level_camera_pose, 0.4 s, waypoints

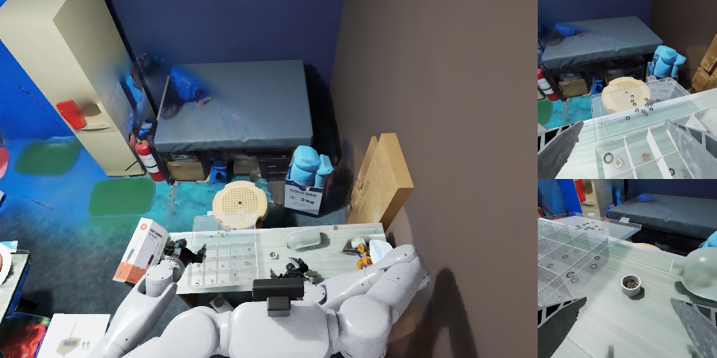R 19 1224 444, -44 52 73, 86 2 51, 82. L -304 1109 485, 18 58 80, 97 1 -23, 83. Camera 1284, -2 82 57, 100 2 0
R505806361456552573586502551082 L424777371518558580597501477083

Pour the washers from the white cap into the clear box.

R498818375456550574586500552082
